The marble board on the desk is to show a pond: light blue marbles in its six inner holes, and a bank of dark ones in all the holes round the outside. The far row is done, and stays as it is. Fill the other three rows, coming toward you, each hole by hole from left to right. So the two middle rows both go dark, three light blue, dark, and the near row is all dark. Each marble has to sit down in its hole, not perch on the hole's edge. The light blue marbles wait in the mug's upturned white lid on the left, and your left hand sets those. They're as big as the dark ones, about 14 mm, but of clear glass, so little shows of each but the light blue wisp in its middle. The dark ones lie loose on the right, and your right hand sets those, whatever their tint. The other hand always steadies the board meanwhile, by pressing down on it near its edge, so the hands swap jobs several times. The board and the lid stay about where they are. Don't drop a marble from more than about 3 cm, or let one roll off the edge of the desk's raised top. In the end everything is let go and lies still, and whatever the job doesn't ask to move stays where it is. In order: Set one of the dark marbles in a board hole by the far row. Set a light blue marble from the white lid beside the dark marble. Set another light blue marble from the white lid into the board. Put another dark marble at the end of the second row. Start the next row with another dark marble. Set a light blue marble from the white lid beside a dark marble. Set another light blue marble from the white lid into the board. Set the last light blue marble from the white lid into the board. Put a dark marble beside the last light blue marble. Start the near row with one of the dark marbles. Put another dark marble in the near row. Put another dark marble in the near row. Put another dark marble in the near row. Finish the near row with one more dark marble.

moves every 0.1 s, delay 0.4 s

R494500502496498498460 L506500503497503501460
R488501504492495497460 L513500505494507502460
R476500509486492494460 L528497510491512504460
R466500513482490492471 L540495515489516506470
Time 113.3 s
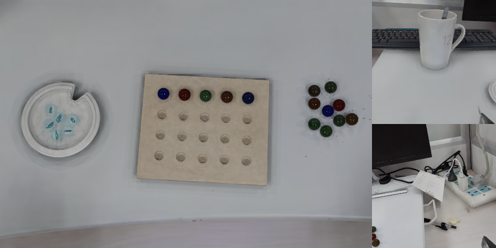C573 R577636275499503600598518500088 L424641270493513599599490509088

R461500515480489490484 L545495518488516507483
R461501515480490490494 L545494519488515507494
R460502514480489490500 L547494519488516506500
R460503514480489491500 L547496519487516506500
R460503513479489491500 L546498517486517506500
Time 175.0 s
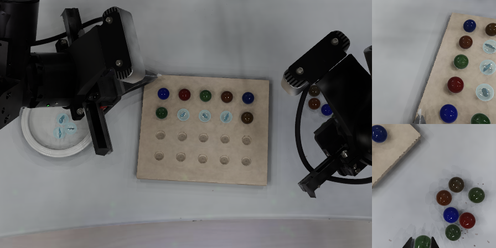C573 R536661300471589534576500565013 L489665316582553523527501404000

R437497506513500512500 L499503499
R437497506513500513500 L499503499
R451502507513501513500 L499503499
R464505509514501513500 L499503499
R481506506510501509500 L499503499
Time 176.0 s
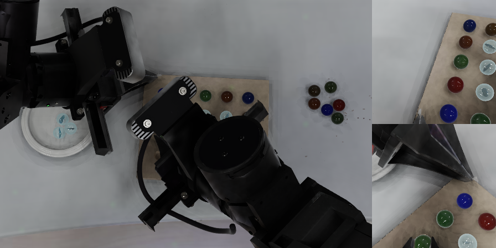C573 R492664301444559558572500569013 L489665316582553523527501404000

L499503499
L499503499
L499503499
L499503499
L499503499
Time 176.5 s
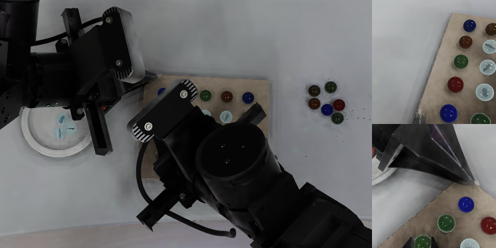C573 R491664301443558559572501569013 L489665316582553523527501404000

L499503499
R500500500500499500514 L499503499
R500500500500499500509 L499503499
L499503499
L499503499
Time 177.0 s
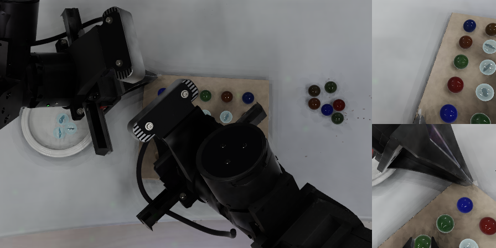C573 R491664301443557559572501569013 L489665316582553523527501404000

L499503499
L499503499
R501492499 L499503499
R502483498 L499503499
R508481496 L499503499
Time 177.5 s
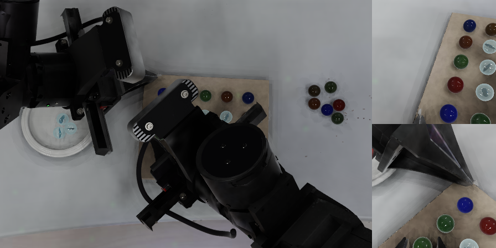C573 R491664301443557559572501569022 L489665316582553523527501404000

R513483494502498501500 L499503499
R529494486502496501478 L498492498
R542499482502495501478 L496481498
R546498481503494502491 L492478496498496505521
R545497480504492503500 L491473497499495506521
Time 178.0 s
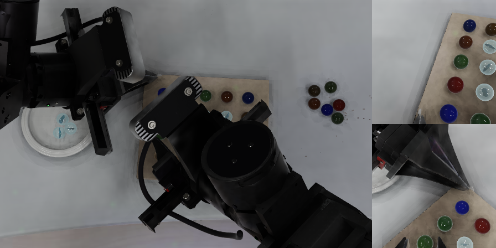C573 R493659299442557558571501570022 L489665316582553523527501404000

R536505483504492503500 L481476493499491510515
R526513486504492503500 L472482487497489513500
R512514492503494502500 L464487482495487515500
R501510497503496502500 L460489480495487516500
R498506501502498501500 L461489480495487516500
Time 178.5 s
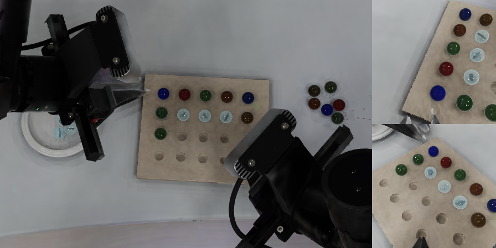C573 R516660291436553555566502575000 L483662311572566524535496406020

R499506500 L463490481495487516500
R500506498 L473490488497489512500
R501506497 L483490494499491509500
R501506497 L495490501502495503500
R501506497 L502489505504498499500
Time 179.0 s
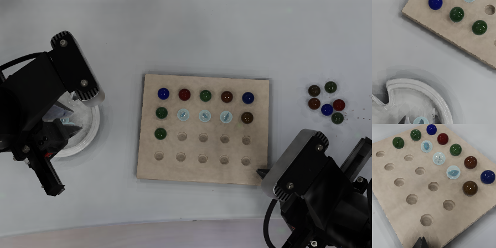C573 R519664289432549554562501578000 L465661300545586525553496415020

R501506497 L505489508505500497500
R502506497 L506489509505500496500
R502505497 L506488509505501496500
R501505497 L506488509505501496500
R501505497 L506490508504501497500
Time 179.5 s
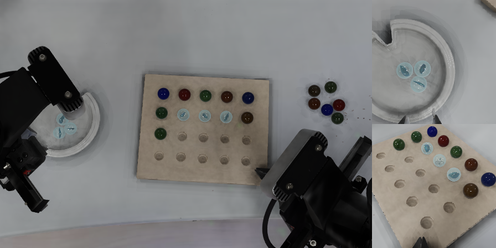C573 R518664290431549554562500579000 L458661295530593522562499421020

R501505497 L504494505503500498500
R502505498 L503496503
R502505498 L502498501
R501504498
R501504498
R502504498
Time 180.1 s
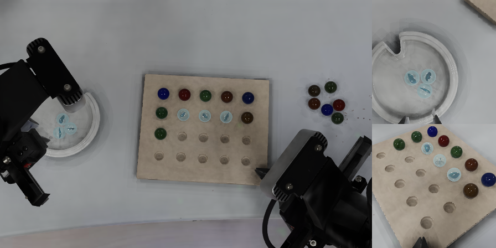C573 R518664290431549554562500579000 L459659297533591526562500421020

R502504498
R501504498
R502504498 L503505502
R502504498 L506511504
R502504498 L507516505
R502504498 L505517504
R502504498 L503513504
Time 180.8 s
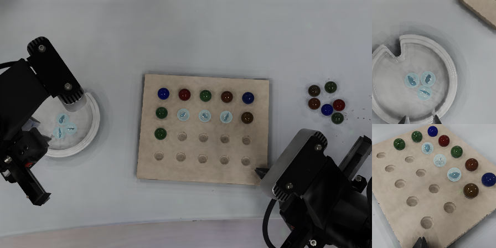C573 R518664290431549554561500579000 L460658297533590527562500421020

R502504498 L501510503
R502504498 L500508502
R502504498 L499506501
R502504498 L498505500
R502504498 L498504499
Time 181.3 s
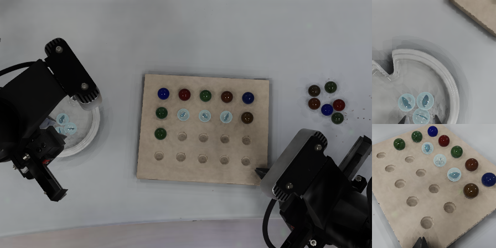C573 R518664290431549554561500579000 L463663299534590527561500421020

R502504498 L498504499
R502504498 L498504499
R502504498 L497504500
R502504498 L498503500
R502504498
R502504498
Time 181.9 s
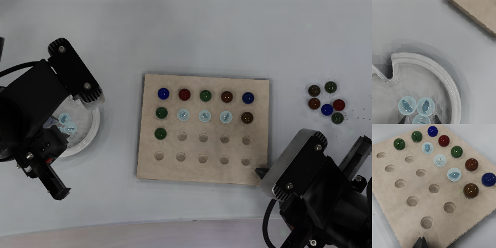C573 R518664290431549554561500579000 L463664299534590527561500421020

R502504498
R502504498 L499500500500500500489
R502504498 L500501500500500500489
R502504499 L500500500500500500493
R502504498
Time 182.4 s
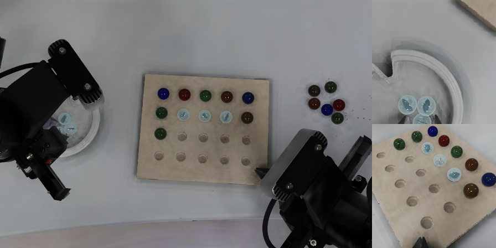C573 R518664290431549554561500579000 L462665299533591526562500421020

R502504498
R502504498
R502504498 L500492499500500500506
R502504498 L500484500
R502504498 L508482499500501500500
R502504499 L515483499500502500500
R502504498 L536490496500503499500
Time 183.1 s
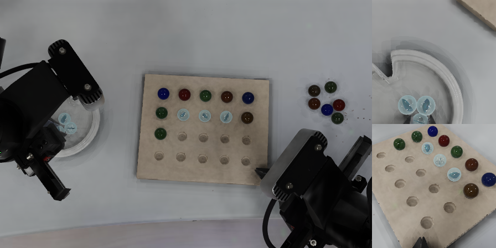C573 R518664290431549554561500579000 L462665299533591526562500421013

R502504498 L553496496500503499500
R502504498 L563499496499504499500
R502504498 L564498499500503500500
R502504498 L549503501
R502504498 L534510500500501500500
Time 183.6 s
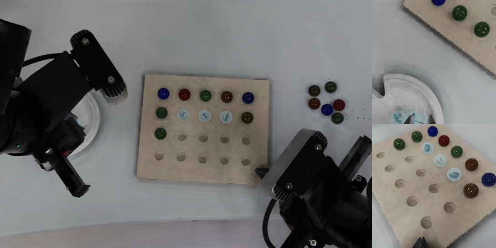C573 R518664290431549554561500579000 L475659298534591524558500418013

R502504498 L517511502
R502504498 L508508502501500499500
R502504498 L505503501
R502504498 L503503500
R502504498 L503501500
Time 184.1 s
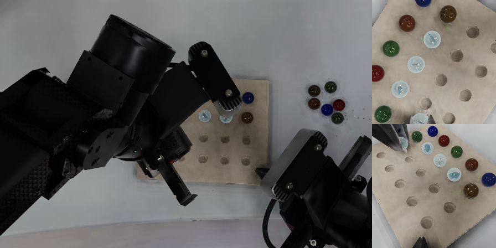C573 R518664290431549554561500579000 L496663298535591522554500416013

R502504498 L502500500
R502504498
R502504499
R502504499
R502504498
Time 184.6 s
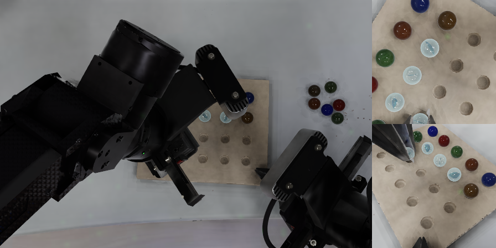C573 R518664290431549554561500579000 L497664298536591523553500415013

R502504498
R502504498
R502504498
R502504498 L501500500500501500514
R502504498 L500500500500501500509
R502504498
R502504498
R502504498
R502504498
R502504498 L500491499
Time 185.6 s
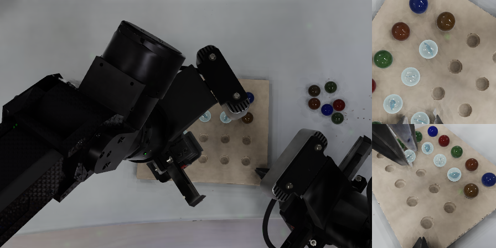C573 R518664290431549554561500579000 L497665298536591523554500416022

R502504498 L499482499
R502504498 L493481500500505500500
R502504498 L488483500500511500500
R502504498 L471492503500519501500
R501504498 L458496505500525501500
R502504498 L448498506501528501500
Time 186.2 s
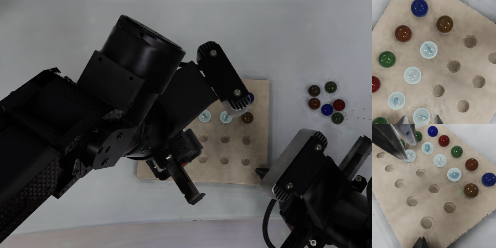C573 R518664290431549554561500579000 L497660298537590522551500414022

R502504498 L447499505501531500500
R502504498 L449501504500532500500
R502504498 L451502503499532500500
R502504498 L464501499499526500500
R502505498 L477500496498521500500
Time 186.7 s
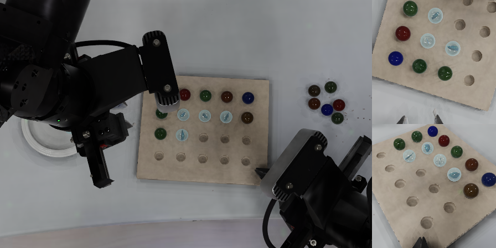C573 R518664290431549554561500579000 L479658302541591511524501403022

R502504498 L492499494498512499500
R502504498 L497500494498505499500
R502504498 L501500496
R502504499 L501500496
R502504498 L501500496
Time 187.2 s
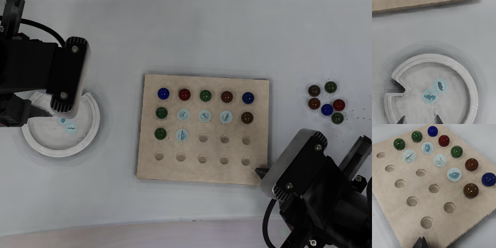C573 R518664290431549554561500579000 L460658305541591495485501401022

R502504498 L501500496
R502504498 L501500497
R502504498 L500500498
R502504498
R502505498
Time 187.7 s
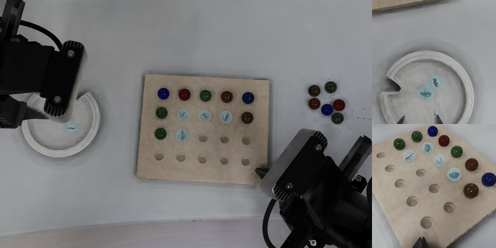C573 R518664290431549554561500579000 L460658305541591493483501402022

R502504498
R502504499 L501502500500504500500
R502504498 L502503500500508500500
R502504498 L502503500500511500500
R502504498 L503502500501512500500
R502504498 L504505499501508500500
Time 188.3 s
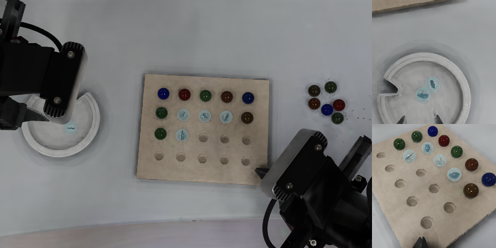C573 R518664290431549554561500579000 L460658304542591492482500402022

R502504498 L505509498500504500500
R502504498 L505511499
R502504498 L505511500
R502504499 L505508501
R502504498 L504506501
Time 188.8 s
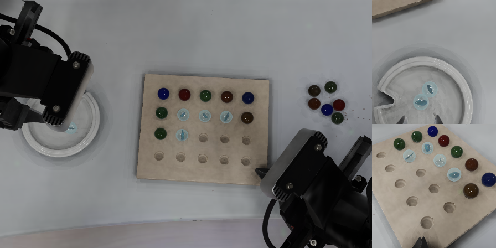C573 R518664290431549554561500579000 L462661304541590486469500405022

R502504498 L503504501
R502504498 L502502501
R502504498
R502504498
R502504499
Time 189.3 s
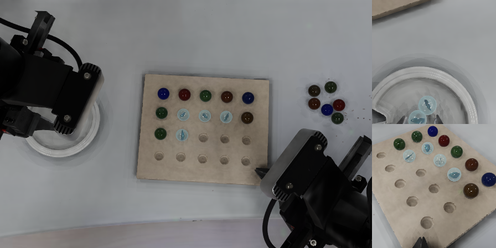C573 R518664290431549554561500579000 L463665303540590486467500405022

R502504498
R502504498
R502504498
R502504498
R502504498
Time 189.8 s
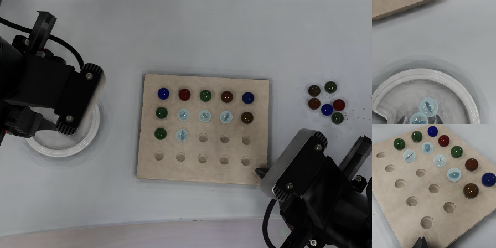C573 R518664290431549554561500579000 L464665303541590486468500405022

R502504498 L499500500500500501487
R502504499 L499500500500500501487
R502504498 L499500500500500500493
R502504498
R502504498
R502504498
R502504498 L499493500500500500506
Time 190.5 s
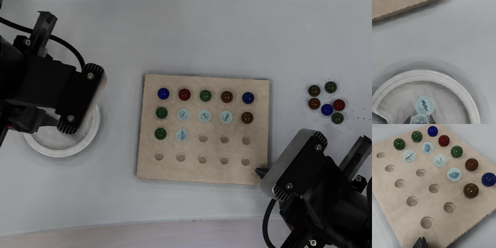C573 R518664290431549554561500579000 L464665303541590486468500405013

R502504498 L500485500
R502504499 L506483499500494500500
R502504498 L512485497500489500500
R502504498 L531489495501481500500
R502504499 L546494495501475500500
R502504498 L555496496501472499500
R502504498 L554496497501470499500
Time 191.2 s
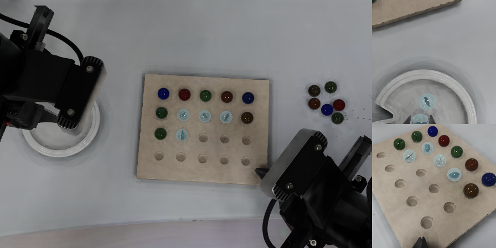C573 R518664290431549554561500579000 L465661303541590488474499403013

R502504498 L553495498502469499500
R502504498 L554495498502469499500
R502504498 L544501501502470498500
R502504498 L533507502501470498500
R502504499 L515509505501477499500
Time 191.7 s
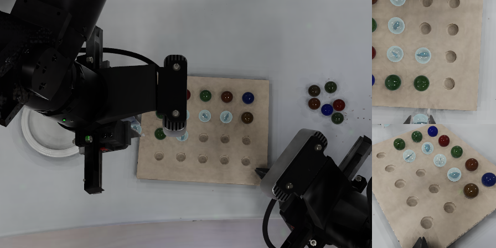C573 R518664290431549554561500579000 L487660298541591502508499400013

R502504499 L505508507502485499500
R502504498 L501505506502493499500
R502504498 L502502505502497499500
R502504498 L501501503
R502504498 L501501503
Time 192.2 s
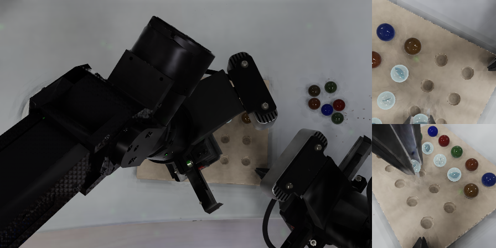C573 R518664290431549554561500579000 L503663296537591518546499411013

R502504498 L501501502
R502504498 L500501502
R502504498 L500501502
R502504498 L500501502
R502504498
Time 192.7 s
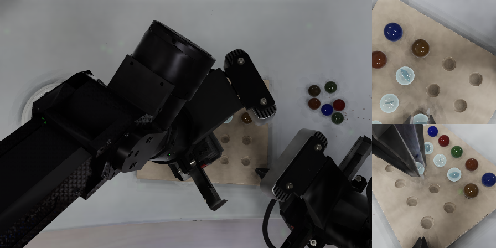C573 R518664290431549554561500579000 L503664297537591520549499413013

R502504498
R502504498
R501504498
R501504498 L501500500500500500514
R502504498 L501500500500500500509
R502504498
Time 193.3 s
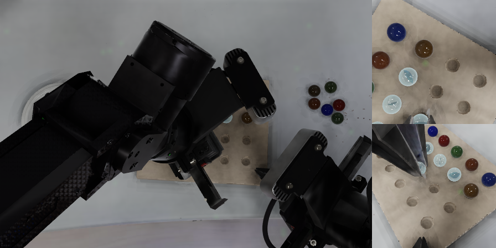C573 R518664290431549554561500579000 L503664298536591521550501413013

R502504498
R502504499
R502504498
R502504498 L499490500
R502504498 L499482500
